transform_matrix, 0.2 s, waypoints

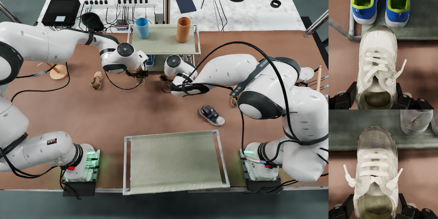R 516 -21 22, 29 1 -96, 0 -100 -1, 74. L 504 192 97, 25 -1 -97, -4 -100 0, 64. Camera -50 18 932, 35 1 -94, -1 -100 -1
right matrix: 0.956 -0.004 0.293 0.516 -0.008 -1.000 0.011 -0.021 0.293 -0.013 -0.956 0.022; gripper: 0.074
left matrix: 0.966 -0.040 0.255 0.504 -0.039 -0.999 -0.009 0.192 0.255 -0.001 -0.967 0.097; gripper: 0.064

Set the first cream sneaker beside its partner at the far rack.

right matrix: 0.958 -0.007 0.288 0.513 -0.009 -1.000 0.004 -0.024 0.287 -0.006 -0.958 0.026; gripper: 0.073
left matrix: 0.967 -0.036 0.253 0.504 -0.036 -0.999 -0.006 0.192 0.253 -0.003 -0.967 0.097; gripper: 0.024
